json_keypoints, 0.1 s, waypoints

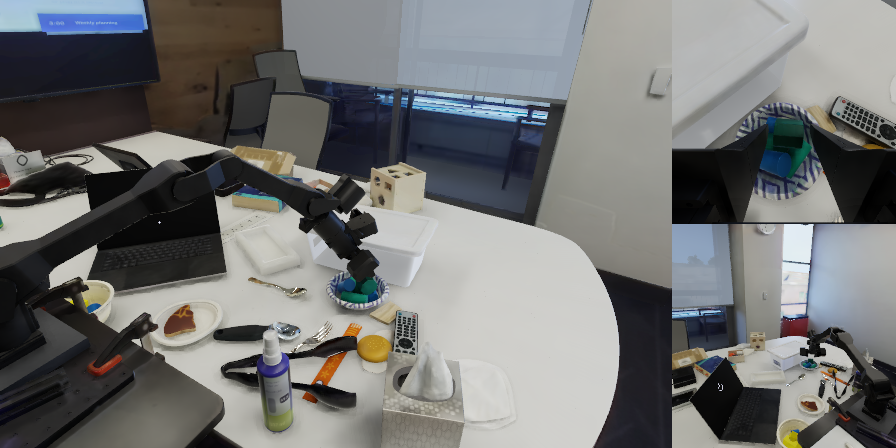R 576 -289 96, 46 -38 -80, -62 -78 0, 48. Camera -146 -633 616, 77 45 -45, 51 -86 0
{"arm": {"points": [520.1, -244.4, 192.0, 596.9, -262.9, 95.5, 554.4, -316.1, 95.8]}}

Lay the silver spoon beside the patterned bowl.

{"arm": {"points": [520.0, -244.5, 204.6, 597.4, -262.6, 108.3, 554.4, -316.5, 108.5]}}
